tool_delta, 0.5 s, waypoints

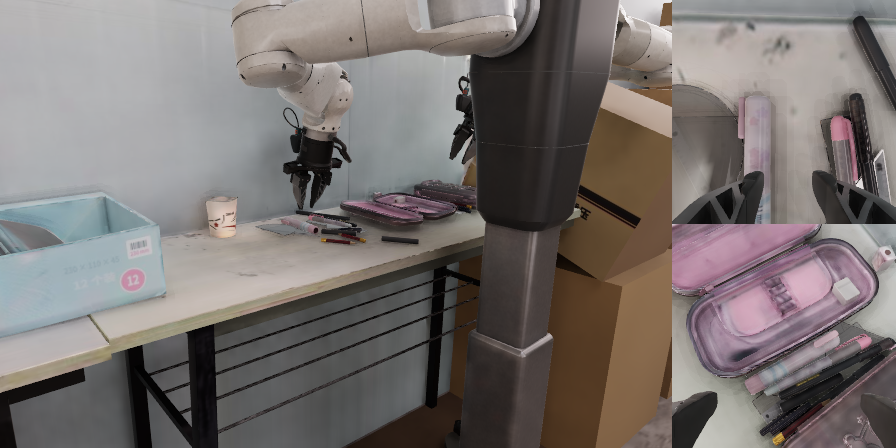R 320 173 1302, -46 89 -7, -14 0 99, 82. L -61 257 1132, -16 97 20, 76 -1 65, 28. Camera 315, 0 26 97, 100 -1 0

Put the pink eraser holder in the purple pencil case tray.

R500500500 L497480505501500500499
